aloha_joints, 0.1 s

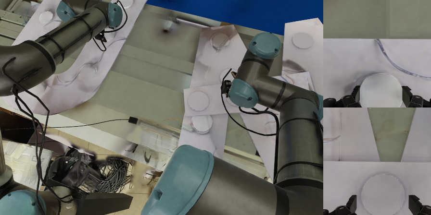R joints 82 -64 101 -127 -90 -31, 611 -229 50, 0 1 -100, -39 92 0, 87. L joints 90 -44 70 -116 -90 -88, 755 412 15, -1 0 -100, -100 4 1, 72. Camera 198 -141 870, 31 20 -93, 33 -94 -9
[1.568, -0.763, 1.226, -2.025, -1.575, -1.529, 0.82, 1.432, -1.123, 1.762, -2.209, -1.567, -0.535, 1.00]

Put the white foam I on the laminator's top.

[1.568, -0.763, 1.226, -2.025, -1.575, -1.529, 0.69, 1.433, -1.119, 1.768, -2.219, -1.567, -0.534, 1.00]
